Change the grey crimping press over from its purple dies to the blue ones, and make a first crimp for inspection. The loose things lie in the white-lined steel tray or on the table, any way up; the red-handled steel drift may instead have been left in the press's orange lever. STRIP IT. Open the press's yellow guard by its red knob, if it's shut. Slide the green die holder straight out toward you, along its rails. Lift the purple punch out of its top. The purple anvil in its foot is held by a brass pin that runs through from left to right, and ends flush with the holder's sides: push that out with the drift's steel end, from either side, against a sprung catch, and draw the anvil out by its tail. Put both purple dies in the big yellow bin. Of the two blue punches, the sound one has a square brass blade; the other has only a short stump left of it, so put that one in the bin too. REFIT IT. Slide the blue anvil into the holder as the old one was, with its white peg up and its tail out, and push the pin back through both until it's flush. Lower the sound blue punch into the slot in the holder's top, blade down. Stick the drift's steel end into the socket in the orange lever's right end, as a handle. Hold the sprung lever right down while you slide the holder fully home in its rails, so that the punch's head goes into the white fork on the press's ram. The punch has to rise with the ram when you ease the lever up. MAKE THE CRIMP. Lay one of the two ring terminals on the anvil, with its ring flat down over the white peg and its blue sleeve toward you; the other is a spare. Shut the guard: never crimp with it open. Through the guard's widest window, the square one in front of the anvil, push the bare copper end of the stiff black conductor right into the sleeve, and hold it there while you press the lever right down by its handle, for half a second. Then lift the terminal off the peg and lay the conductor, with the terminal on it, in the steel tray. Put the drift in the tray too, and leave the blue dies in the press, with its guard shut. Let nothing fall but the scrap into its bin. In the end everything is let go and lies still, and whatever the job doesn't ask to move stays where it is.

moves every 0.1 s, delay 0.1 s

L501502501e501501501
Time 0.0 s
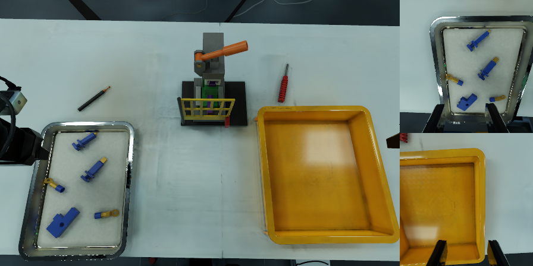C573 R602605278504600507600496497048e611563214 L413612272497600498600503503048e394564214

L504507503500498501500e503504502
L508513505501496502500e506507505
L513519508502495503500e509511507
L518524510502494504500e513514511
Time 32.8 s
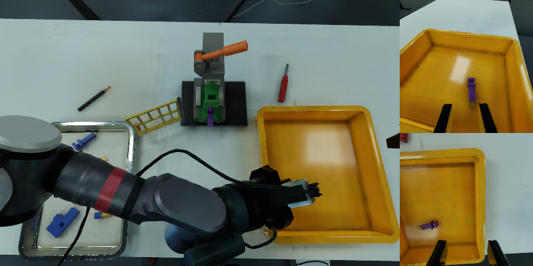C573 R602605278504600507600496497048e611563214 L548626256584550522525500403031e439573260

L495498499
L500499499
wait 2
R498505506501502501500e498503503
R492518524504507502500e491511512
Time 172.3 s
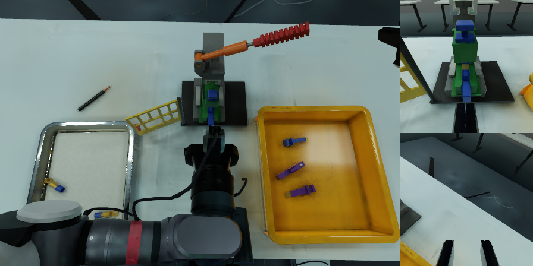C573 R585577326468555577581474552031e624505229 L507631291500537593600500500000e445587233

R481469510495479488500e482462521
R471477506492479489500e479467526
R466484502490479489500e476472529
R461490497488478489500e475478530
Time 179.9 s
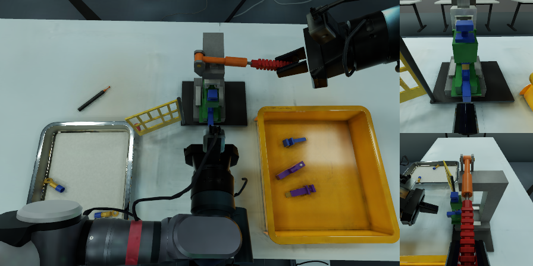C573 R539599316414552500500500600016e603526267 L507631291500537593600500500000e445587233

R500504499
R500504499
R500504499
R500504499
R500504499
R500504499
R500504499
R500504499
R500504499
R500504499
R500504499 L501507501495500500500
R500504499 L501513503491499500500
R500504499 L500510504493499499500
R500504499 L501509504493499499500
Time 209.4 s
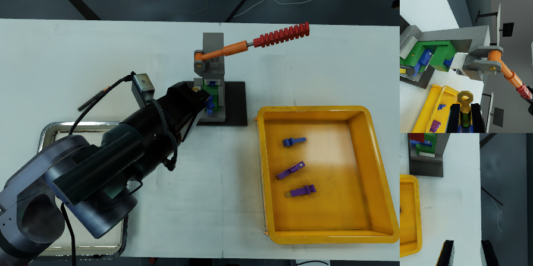C573 R579565329468583546502453588031e613488243 L501598299560542568531409529012e415581215

R526518497522497501500e528536466
R507522494521496502500e524543470
R489522492520494504500e518546476
R472521492520492505500e514553481
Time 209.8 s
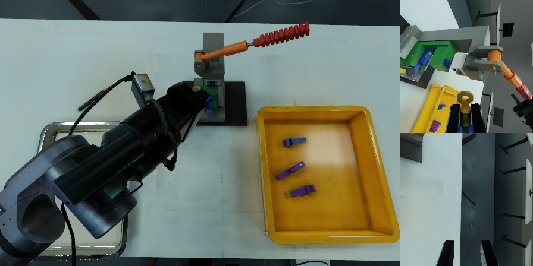C573 R588572328465564568498427568031e623502231 L501598299560542568531409529012e415581215

R455515495520491507500e508553489
R447508494518492507500e503548495
R444502493518492507500e499543499
R447498492515493508500e496539502
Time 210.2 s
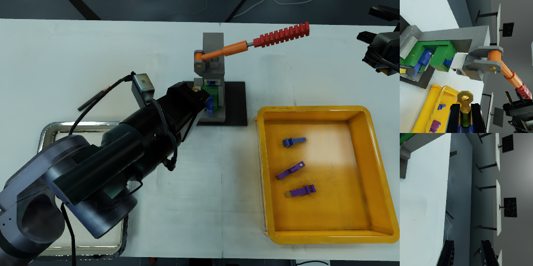C573 R570578325452540578498410544031e626522226 L501598299560542568531409529012e415581215

R453495492513493507500e495532503
R464493494509495505500e495523504
R478495496505497503500e497513503
R491497498502499502500e499505501
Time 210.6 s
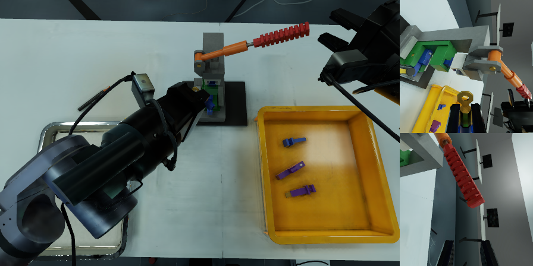C573 R553576323443523579502404529031e625533227 L501598299560542568531409529012e415581215

R498500500
hold
hold
hold
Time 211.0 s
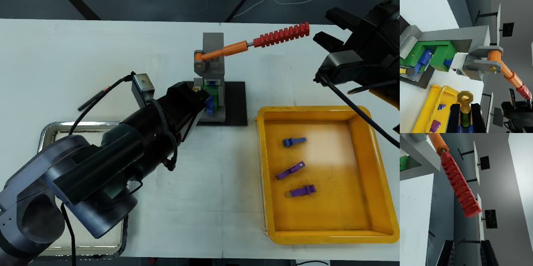C573 R552575323442521579503404528031e624536227 L501598299560542568531409529012e415581215

R498506497e499505499
R490519490499501503500e496517496
R478534479499501507500e491533493
R463544467499501509500e484545491
R449545457498500511500e478550489
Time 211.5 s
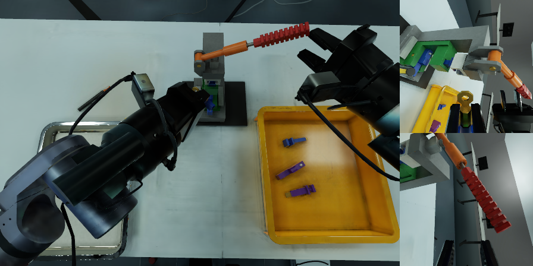C573 R546584317442518579509404528031e621544225 L501598299560542568531409529012e415581215

R437538450498499513500e472551488
R432525448500498513500e468548488
R435512450500498512500e468541489
R448503460500498510500e473530491
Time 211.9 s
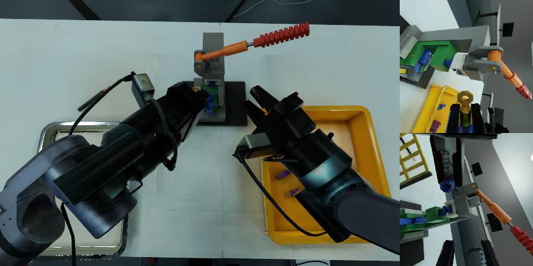C573 R521597297438508578525407529031e611563221 L501598299560542568531409529012e415581215

R467499475500499507500e483518495
R487499490e493507499
R498499498
R500500500
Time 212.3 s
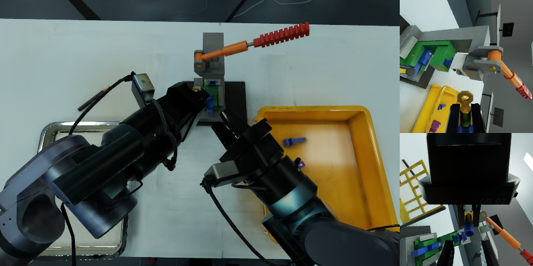C573 R509598288437503578532410529031e604570219 L501598299560542568531409529012e415581215

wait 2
R498500504
R496500506
R495499507
R497499506
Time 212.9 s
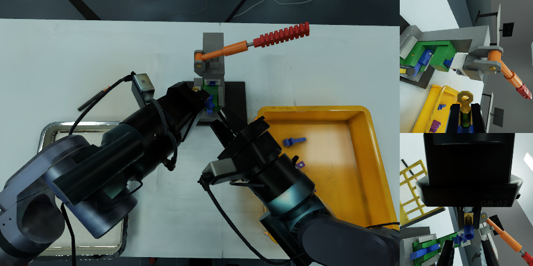C573 R508598289437503578531410529031e603571219 L501598299560542568531409529012e415581215

R497500505
R497500505
R497500505
R497500505
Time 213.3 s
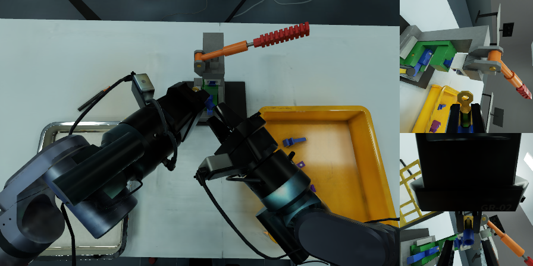C573 R507597291437503578532410529031e602572220 L501598299560542568531409529012e415581215

R497500504
R498500504
R499500504
R499500504
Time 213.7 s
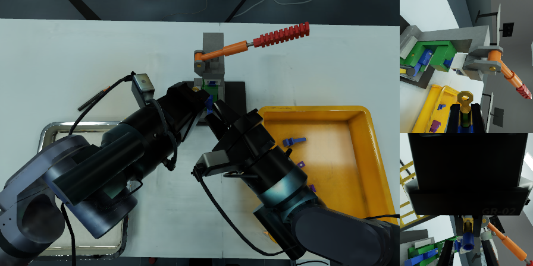C573 R506597292437503578532410529031e601573221 L501598299560542568531409529012e415581215

R498500503
R498500503
R499500503
R499500503
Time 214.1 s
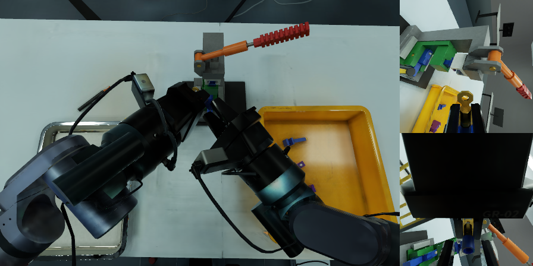C573 R505597293437503578532410529031e600573222 L501598299560542568531409529012e415581215

R499500502
R499500502
R499500503
R498500503
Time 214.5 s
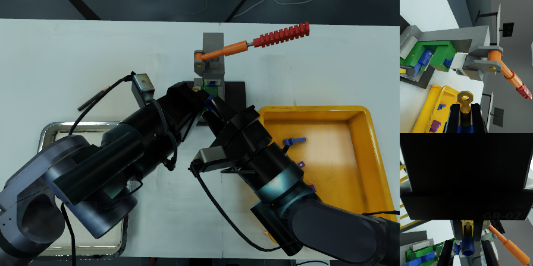C573 R504597294437503578532410529031e600573222 L501598299560542568531409529012e415581215

R498500503
R499500503
R499500503
R499500502
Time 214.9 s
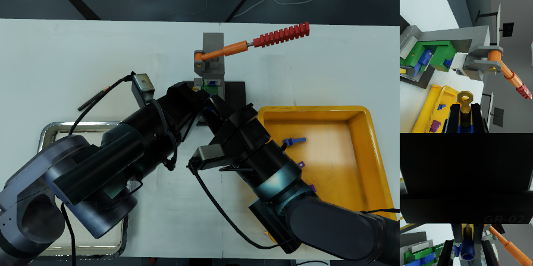C573 R504597295437503578532410529031e599574222 L501598299560542568531409529012e415581215

R500500501500500500469
R500500501500500499469
R500500501500500499481
R501500501500500500486
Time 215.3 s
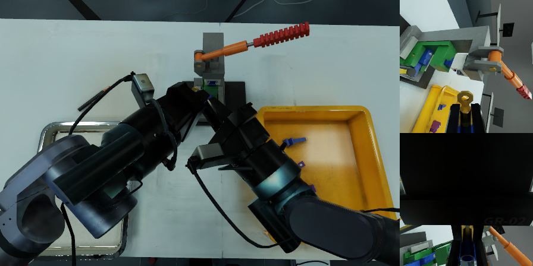C573 R503597295437503578531409529015e599574223 L501598299559542568531410529012e415581215

R501500501500500500486
R500500501500500500486
hold
hold
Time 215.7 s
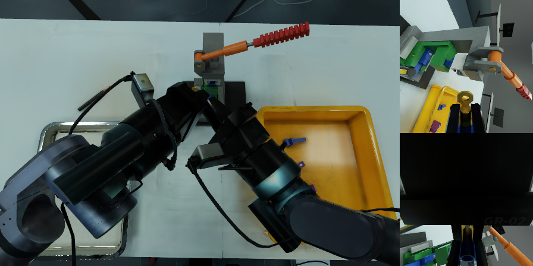C573 R503597295437503577531410529015e599574223 L501598299559542568531410529012e415581215

hold
hold
L500500500500500500521
L500500500500500500521
L500500500500500500516
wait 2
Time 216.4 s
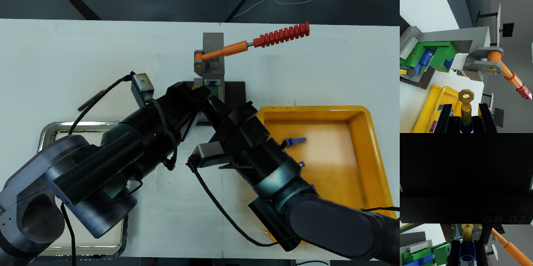C573 R504597296437503578531409529015e599574223 L501598299559542568531410529031e415581215

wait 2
L498498497
L496497495
L495497495
L495498496
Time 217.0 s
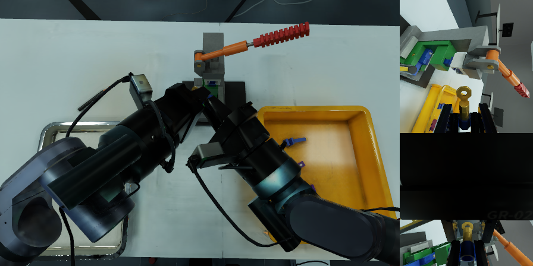C573 R503597296437503578531410529015e599574223 L500597297560542568531409529031e414580214

L495498496
L495498497
L495499498
L495499498
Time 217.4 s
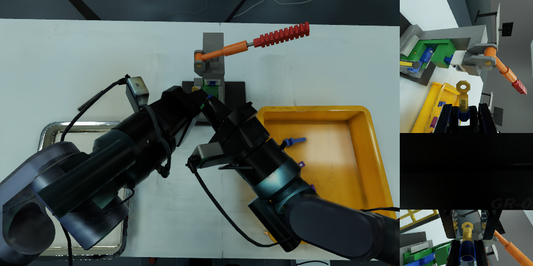C573 R503597296437503577531410529015e599574223 L499596296560542568531409529031e413579212

L495499498
L496499498
L496500499
L496500499
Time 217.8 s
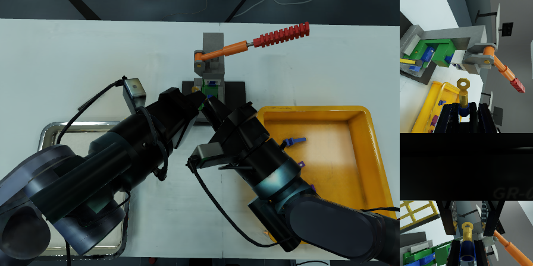C573 R503597296437503577531410529015e599574223 L499595295560542568531409529031e412579211

L496500500
L496500500
L496500499
L497499499
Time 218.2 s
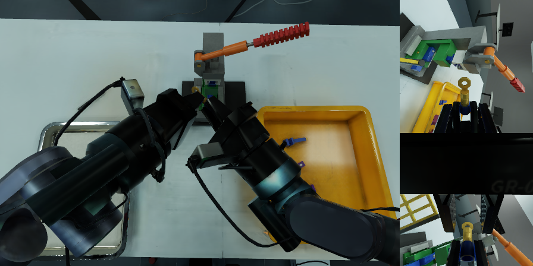C573 R503597296437503577531410529015e599574223 L498595294560542568531409529031e411578211

L497499499
L496499500
L496500500
L496499499
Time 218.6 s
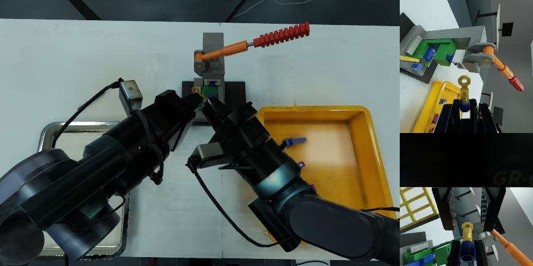C573 R503597296437503577531410529015e599574223 L497595293560542568531409529031e410578210

L496499499
L496500499
L497500500
L498500501
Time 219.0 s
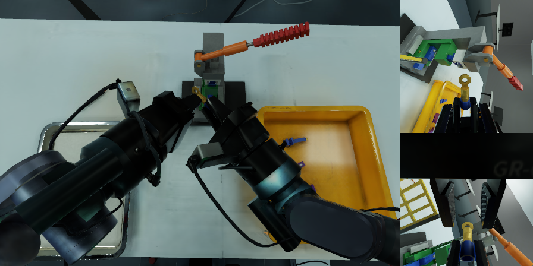C573 R503597296437503577531410529015e599574223 L497595293560542568531409529031e410577209

L498500501
L498500501
L498500501
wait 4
L499501501e500500501
L498502503501500503500e501501502
L495504506502501507500e502502504
L493505510503502510500e503503506
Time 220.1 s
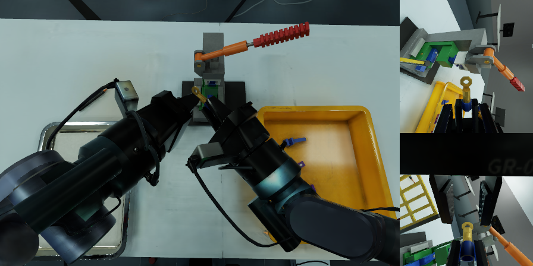C573 R503597296437503577531410529015e599574223 L495595293558544568534410528031e410577210

L491506512504502512500e505504508
L489507513504503515500e506504510
L488508514504504517500e507505512
L487508516504505518500e508505513
